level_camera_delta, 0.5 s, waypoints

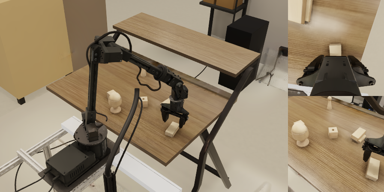R 101 747 860, 0 100 1, 85 0 -52, 50. Camera 792, 0 60 80, 100 0 0

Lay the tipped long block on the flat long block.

R498530498499496501501
